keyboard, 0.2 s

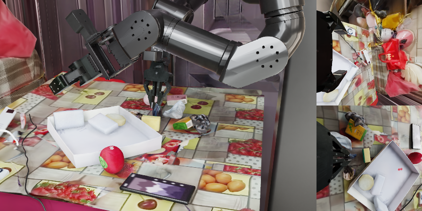R -5 454 1237, -10 95 -30, -95 -1 31, 6. L -242 313 983, -75 58 33, 41 1 91, 107. Camera 510, 0 35 94, 100 -1 0

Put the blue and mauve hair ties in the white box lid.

R> a2 r3 s2 x6
